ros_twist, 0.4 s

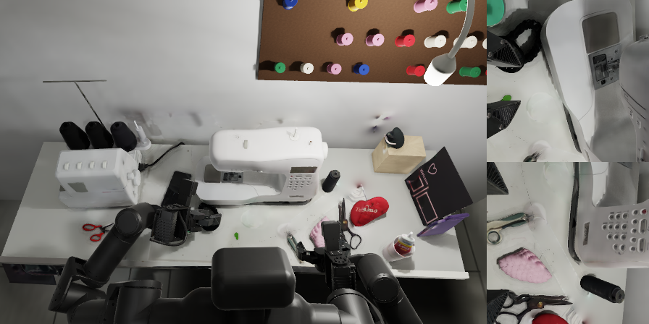R 266 -230 166, 57 6 -82, 14 -99 3, 108. L 339 119 143, 39 -44 -81, -33 -89 32, 45. Camera -15 13 1243, 46 1 -89, 5 -100 1

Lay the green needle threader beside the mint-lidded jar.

right_twist: {linear: {x: 0.000, y: 0.000, z: 0.000}, angular: {x: 0.00, y: 0.00, z: 0.00}}
right_gripper: {position: 0.108}
left_twist: {linear: {x: -0.038, y: -0.085, z: -0.051}, angular: {x: 0.34, y: 0.47, z: 0.40}}
left_gripper: {position: 0.026}
